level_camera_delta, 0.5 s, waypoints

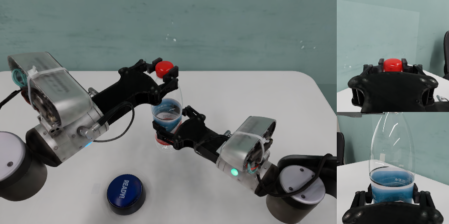R -10 351 309, -73 4 68, 68 2 73, 58. L -19 229 312, 69 1 73, 73 0 -69, 31. Camera 501, -3 73 68, 100 4 0

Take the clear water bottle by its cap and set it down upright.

R500499500500500500508 L500502500500500500485
